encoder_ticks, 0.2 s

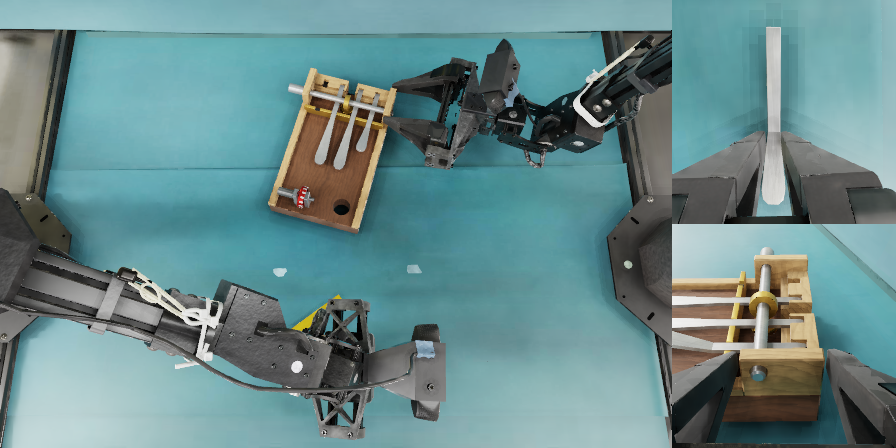R joints -43 30 49 -27 -72 6, 231 -82 52, 28 95 -13, 96 -28 0, 45. L joints -17 31 2 6 42 -17, -128 -30 14, -1 -28 -96, -100 5 0, 7. Camera -134 -1 685, 28 1 -96, 1 -100 0
1563,2389,2611,1738,1223,2111,45,1854,2399,2066,2113,2522,1854,7

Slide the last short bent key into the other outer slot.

1553,2390,2602,1716,1229,2118,1,1852,2388,2064,2110,2537,1854,0
